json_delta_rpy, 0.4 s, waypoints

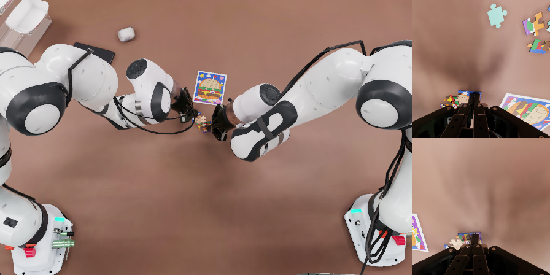R 317 -16 18, 9 43 -90, -100 1 -9, 0. L 376 38 17, 0 -42 -91, 100 2 -1, 0. Camera -187 17 1302, 34 -1 -94, -3 -100 0

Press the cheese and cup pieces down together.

{"right": {"position": {"x": -4.3, "y": -3.4, "z": -8.0}, "rotation": {"roll": -0.7, "pitch": 0.2, "yaw": 0.0}}, "left": {"position": {"x": -12.4, "y": 8.2, "z": -7.0}, "rotation": {"roll": 0.2, "pitch": 0.7, "yaw": 0.5}, "grip": 0.01}}
